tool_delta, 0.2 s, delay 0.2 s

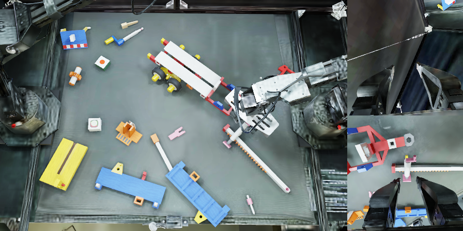R 206 891 310, 4 100 3, 69 -1 -72, 29. L -184 584 622, -51 57 64, -45 46 -77, 43. Camera 993, 0 93 35, 100 0 0

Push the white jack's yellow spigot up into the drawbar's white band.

R488502521500499502499 L499523533476529511501
